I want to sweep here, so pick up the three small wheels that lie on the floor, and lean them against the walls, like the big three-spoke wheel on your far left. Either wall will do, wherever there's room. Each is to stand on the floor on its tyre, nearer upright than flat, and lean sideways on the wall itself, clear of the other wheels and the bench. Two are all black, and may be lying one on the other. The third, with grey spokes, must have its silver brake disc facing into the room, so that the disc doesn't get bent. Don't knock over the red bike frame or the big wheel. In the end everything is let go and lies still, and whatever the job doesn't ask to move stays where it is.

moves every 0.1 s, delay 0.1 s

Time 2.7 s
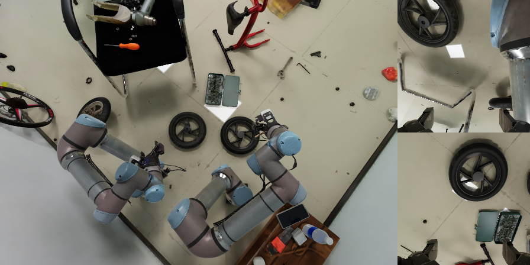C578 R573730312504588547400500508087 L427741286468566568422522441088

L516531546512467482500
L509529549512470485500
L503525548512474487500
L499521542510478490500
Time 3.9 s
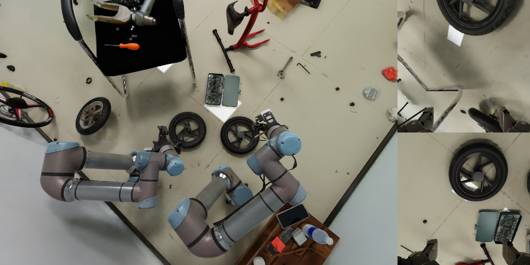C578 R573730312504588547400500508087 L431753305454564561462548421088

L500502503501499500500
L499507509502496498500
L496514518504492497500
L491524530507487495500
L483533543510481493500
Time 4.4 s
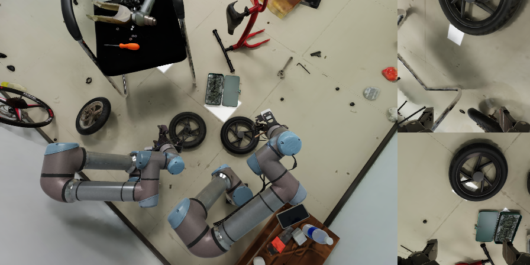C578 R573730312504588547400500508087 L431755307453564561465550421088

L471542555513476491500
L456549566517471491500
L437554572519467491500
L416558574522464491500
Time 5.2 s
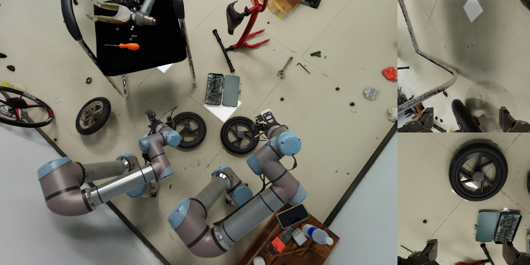C578 R573730312504588547400500508087 L407776334435556551507572431088

L397536524518473499500
L386535513519472500500
L381532500519472501500
L374531489519471502500
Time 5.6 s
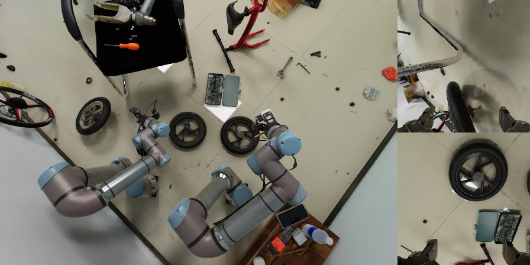C578 R573730312504588547400500508087 L380786341424549542524582447088

L400523487515477502500
L404520479514478503500
L414517474512480503500
L423514472511482503500
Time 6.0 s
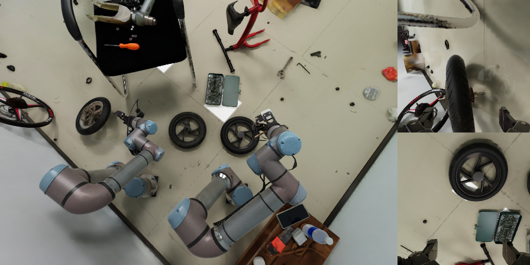C578 R573730312504588547400500508087 L354792339415543532531588465088

L439511475509486503500
L459507482506490502500
L476504488503494502500
L487502494502497501500
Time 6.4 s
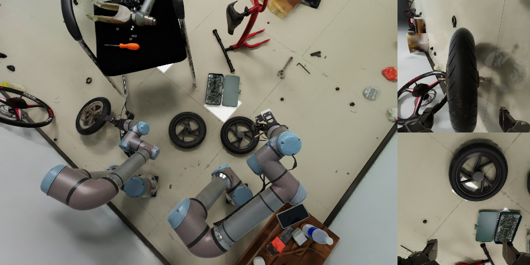C578 R573730312504588547400500508087 L339795333411539524533591476088

L494501497
L497500499
hold
hold
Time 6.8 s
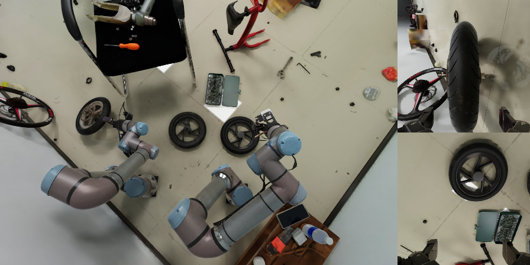C578 R573730312504588547400500508087 L336795332410538523533592478088

hold
L497502505
L495504510
L494505514
L493506518
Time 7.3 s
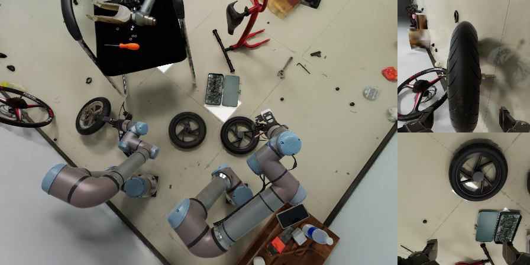C578 R573730312504588547400500508087 L336796333410538523533592478088

L492506520
L491507520
L489507519
L487508518
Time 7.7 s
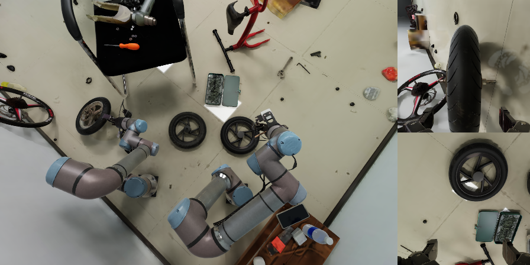C578 R573730312504588547400500508087 L334797337410538523533592478088

L486508517
L485508515
L485507512
L485507510
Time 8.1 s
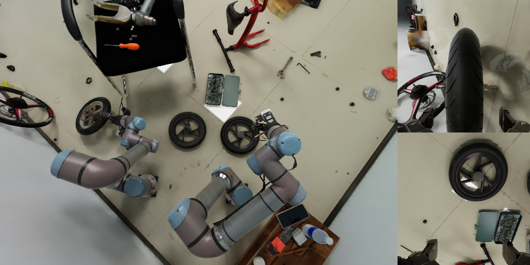C578 R573730312504588547400500508087 L331799341410538523533592478088

L486506508
L486506507
L487505506
L488505505
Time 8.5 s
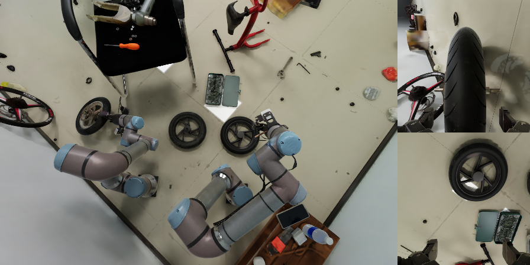C578 R573730312504588547400500508087 L327801343410538523533592478088

L489504504
L490504504
L491504503
L493503503
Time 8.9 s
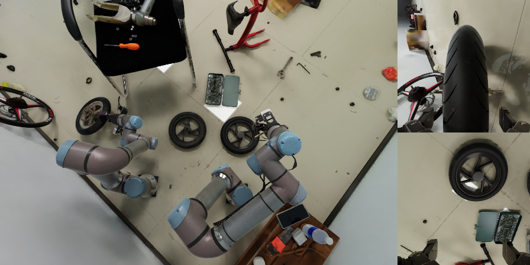C578 R573730312504588547400500508087 L324802344410538523533592478088

L494503503
L495503502
L495503502
L495503502
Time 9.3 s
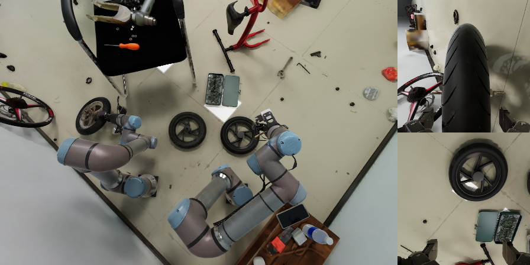C578 R573730312504588547400500508087 L322803344410538523533592478088

L495502502
L496502502
L496502502
L497502502
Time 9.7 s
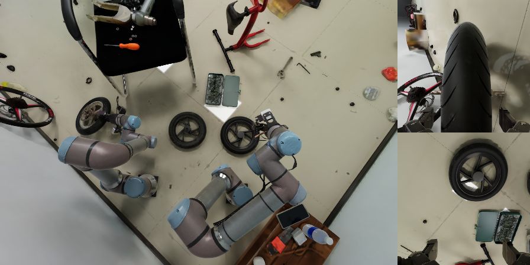C578 R573730312504588547400500508087 L321803344410538523533592478088

L497502502
L497502502
L497502502
L497502502
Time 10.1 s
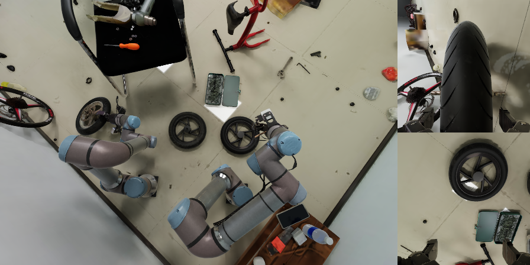C578 R573730312504588547400500508087 L320804345410538523533592478088

L497502502
L496502502
L496502502
L497501502500500499460
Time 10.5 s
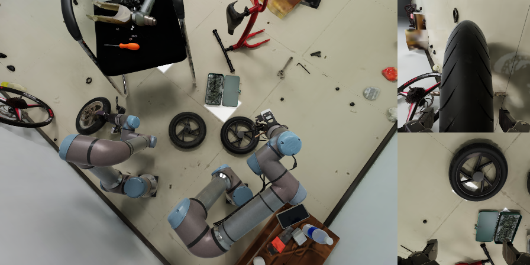C578 R573730312504588547400500508087 L319804345410538523533592478088

L498501502500500499460
L500501501500500499460
hold
L501500501500500500460
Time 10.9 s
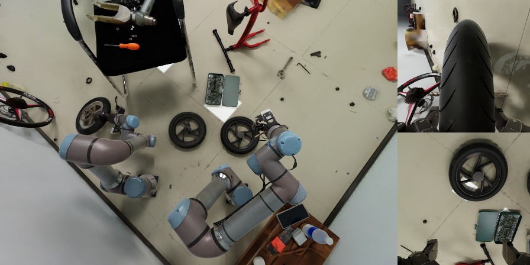C578 R573730312504588547400500508087 L319804345410538523533592478069

L500500501500500500460
L500500501500500500460
L500500501500500500460
L500500501500500500460
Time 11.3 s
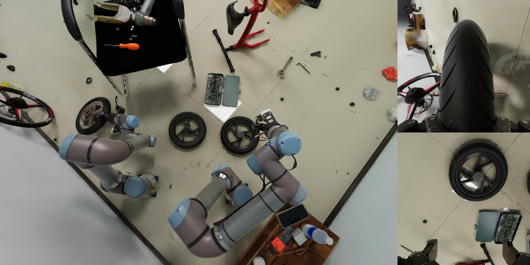C578 R573730312504588547400500508087 L319804345410538523533592478057

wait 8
L498496501500500497490
L496492501499500495490
L493487502499499492490
L491484502499499490490
L491483503499499490490
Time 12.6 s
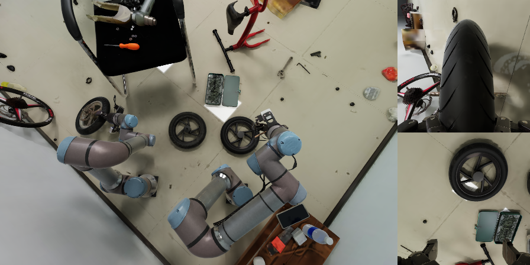C578 R573730312504588547400500508087 L318803345412541522536590477057

L490482503499499489490
L489481503500499489490
L488480503500499488490
L489482503500499490490
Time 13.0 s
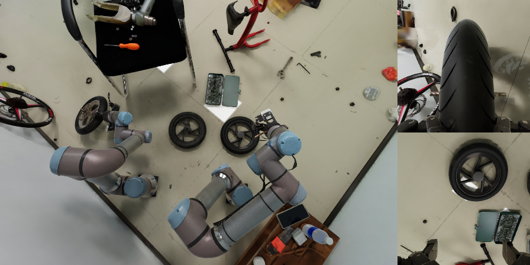C578 R573730312504588547400500508087 L315799346415549521544586476057

L488482503501498490490
L487481503501498490490
L486480504501498489490
L487482504501498490490
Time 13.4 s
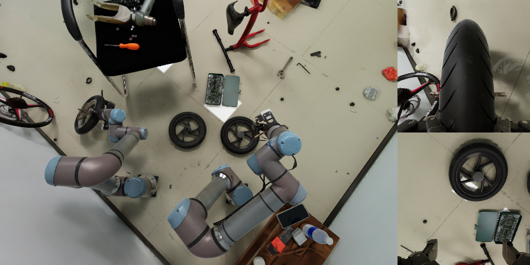C578 R573730312504588547400500508087 L313796346420557520552582477057

L486481504501498489490
L486481504501498489490
L485480504501497489490
L486482504501498490490
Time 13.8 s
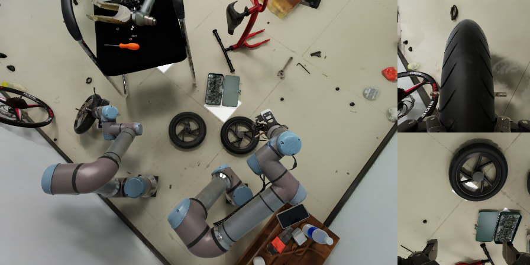C578 R573730312504588547400500508087 L309792347425564518560577478057

L485482504501498490490
L485482504501498490490
L484481504500498490490
L485483504500498491490
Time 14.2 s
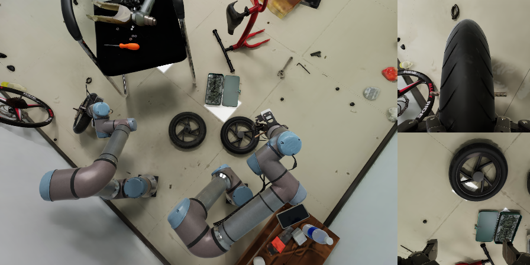C578 R573730312504588547400500508087 L306789348431570517567571479057

L485483504500498490490
L484483505500498490490
L483482505499498490490
L484484505499499491490
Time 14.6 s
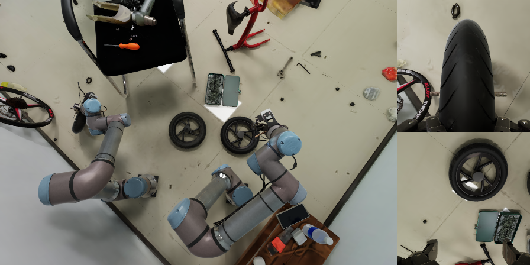C578 R573730312504588547400500508087 L302785348436576515573565480057

L484484505499499491490
L483485505499500490490
L482485506499500490490
L484486505499500491490
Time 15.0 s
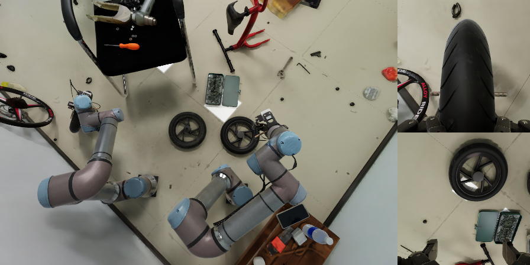C578 R573730312504588547400500508087 L298782349443581514578559480057

L483486505498500491490
L482486506498500490490
L481486506498500490490
L483487506498500491490
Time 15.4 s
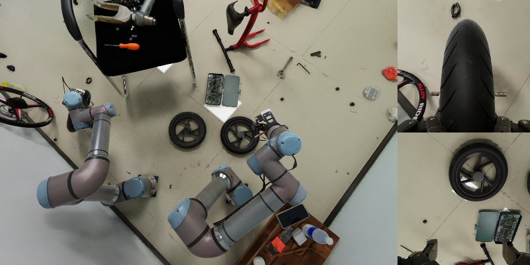C578 R573730312504588547400500508087 L294779350449585512583552479057

L482488506498500491490
L482488506498500490490
L480488506498500490490
L482489505498500491490
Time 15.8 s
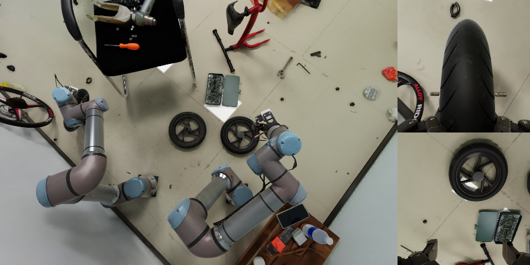C578 R573730312504588547400500508087 L290777352457589510587545478057

L481489505498500491490
L481489506498500491490
L480489506498500490490
L482490506498500491490
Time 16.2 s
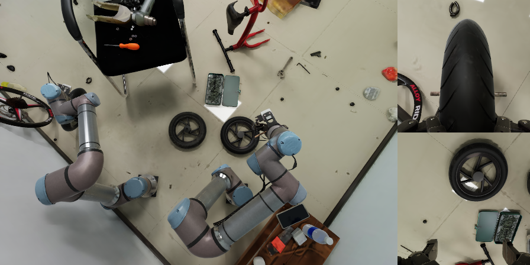C578 R573730312504588547400500508087 L285775353464593508590537477057

L481490506498500491490
L481490506498500491490
L481490506498500490490
L482491505499499491490
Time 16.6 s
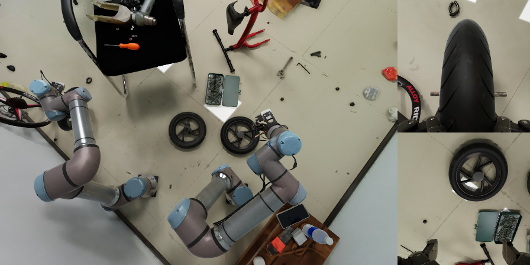C578 R573730312504588547400500508087 L281773354471596506593529476057

L483490505499499491490
L484490505499500492490
L486490505499500493490
L487490504499500494490
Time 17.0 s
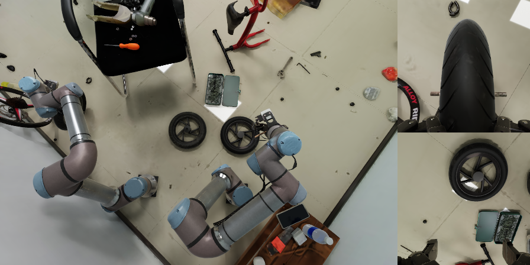C578 R573730312504588547400500508087 L277772355479598505595522476057

L489491504499500495490
L490491503499500495490
L492492503499500496490
L490490504499500495490
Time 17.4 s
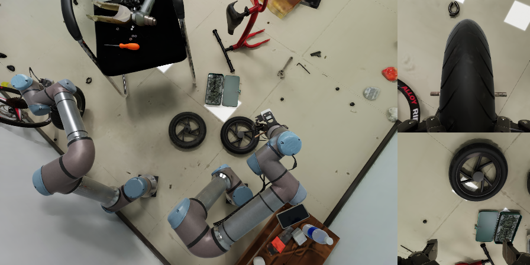C578 R573730312504588547400500508087 L274770355483599504596517476057

L487488504499500494490
L485486505499500493490
L485486505499500493490
L489489504499500495490
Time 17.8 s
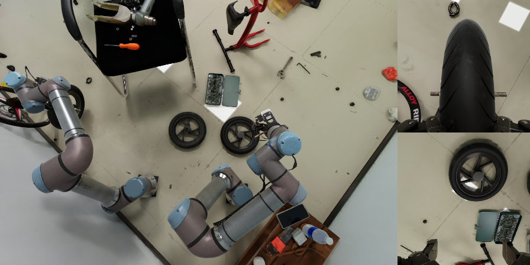C578 R573730312504588547400500508087 L271768356488599502596512476057

L493492502500500497490
L497494501
L499496501
L500496501
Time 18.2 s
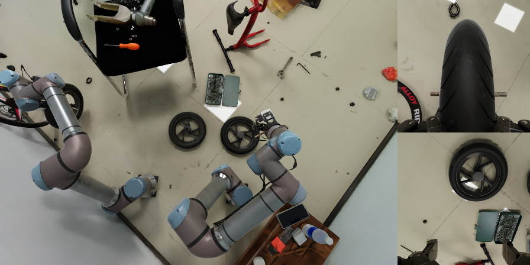C578 R573730312504588547400500508087 L269767357492600502597509476057

L500497501
L500497501
L500497501
L500497501
L500497501
L500497501
L500498501
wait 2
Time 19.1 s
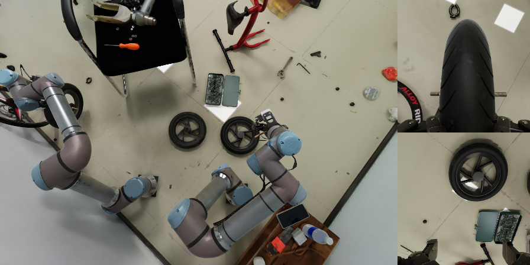C578 R573730312504588547400500508087 L269766357492600502597509476057

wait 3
L500500499
L500500497500502500490
L500500494499504500490
L500500491499508500490
L499499487499511500490
L499499483499515499490
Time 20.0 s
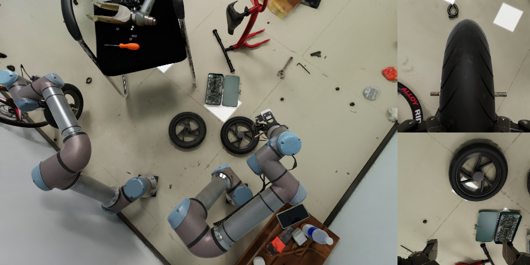C578 R573730312504588547400500508087 L269766356492600502596508473057

L499499479499518499490
L499498476498521499490
L499498472498524499490
L500498470498527499490
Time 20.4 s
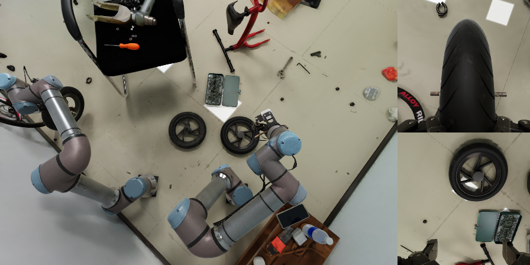C578 R573730312504588547400500508087 L268766352493600502591507459057

L500499467498530499490
L501499464498532499490
L501499462498534499490
L502499461499535499490
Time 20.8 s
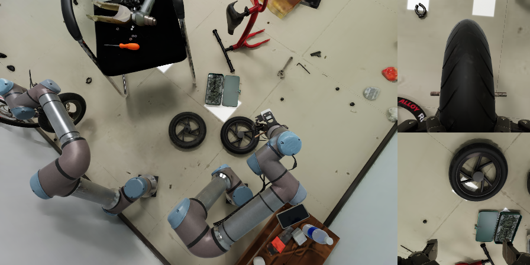C578 R573730312504588547400500508087 L268765344494600502579506439057

L503499459499537499490
L504500458499538498490
L505500457499539498490
L506501457499540498490
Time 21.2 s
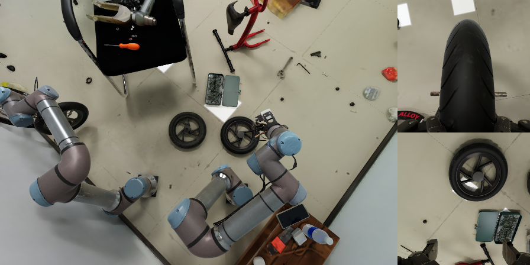C578 R573730312504588547400500508087 L269765335496600502557504418057

L507501456499540499490
L507502456500540499490
L508502456500540499490
L509503457501540499490
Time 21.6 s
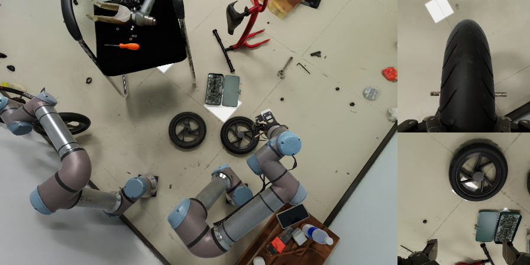C578 R573730312504588547400500508087 L270765324498600502527503404057

L510503458501539499490
L511503459501539499490
L511503461501538499490
L511504462501536499490
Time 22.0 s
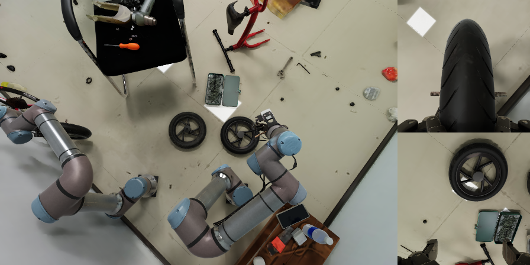C578 R573730312504588547400500508087 L273766314500600504494503400057

L511504464501535499490
L511504466501533499490
L511504468501531499490
L511504471502528499490
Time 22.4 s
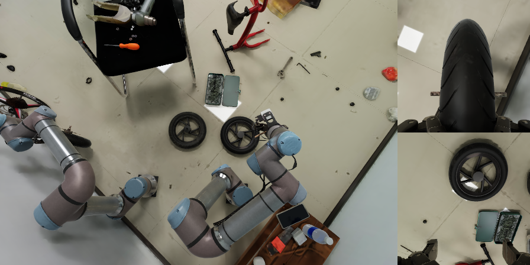C578 R573730312504588547400500508087 L275767306502600504466504406057

L510504473502526499490
L510503476502523499490
L509503479501520499490
L508503483501517500490
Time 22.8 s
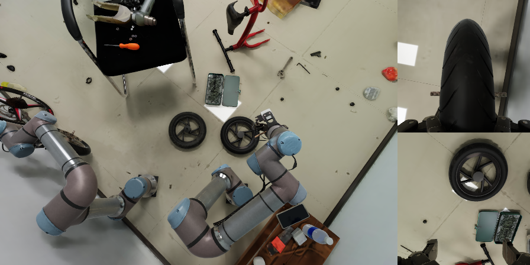C578 R573730312504588547400500508087 L278768299504600505446506416057

L506502486501513500490
L505502490501510500490
L503501494501506500490
L502501496500503500490
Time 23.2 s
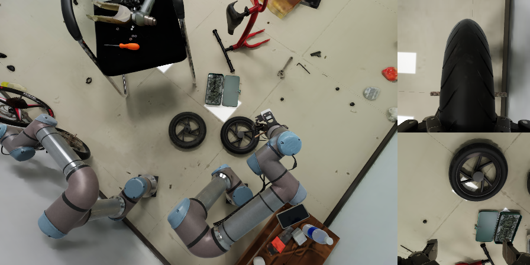C578 R573730312504588547400500508087 L279768296504600505436507423057

L501501498
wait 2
L499503498500501499490
L498504497501501499490
L497506496502501498490
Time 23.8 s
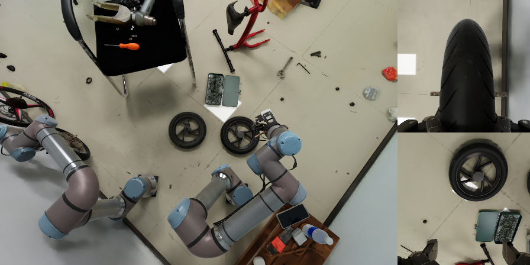C578 R573730312504588547400500508087 L279768295504600505435507425057

L497507496
L497507496
L497507497502500498490
L497506497
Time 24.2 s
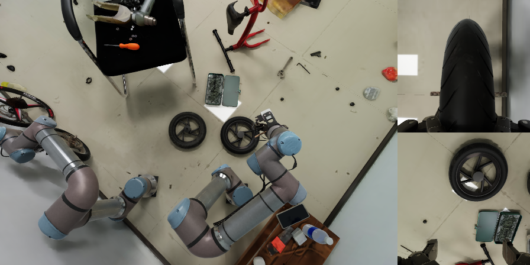C578 R573730312504588547400500508087 L279769294506600507434509425057

L497506498
L497505498
L498505498501500499490
L498505498
